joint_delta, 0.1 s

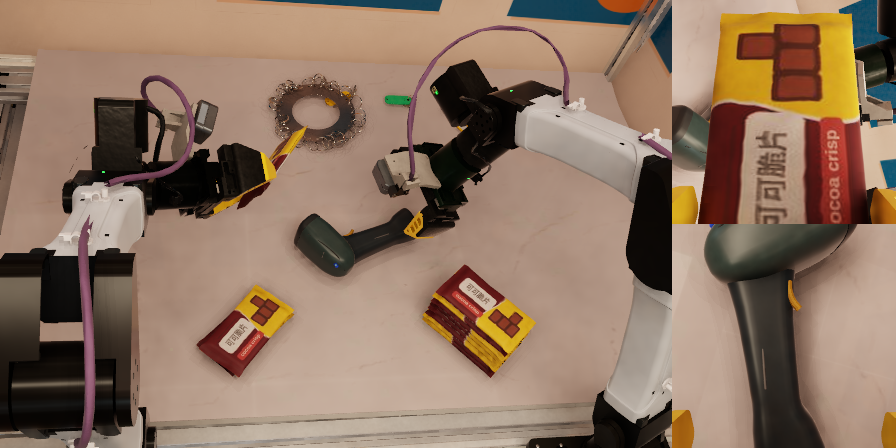R joints 25 111 88 -52 -25 -81, 355 -67 108, 3 48 -88, 94 28 18, 71. L joints 0 81 47 -9 65 -26, 321 153 203, 31 -91 -29, -31 -38 87, 65. Camera -239 205 887, 58 -18 -80, -10 -98 14

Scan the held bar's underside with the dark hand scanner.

R503540546431493448499 L504506516508524502459
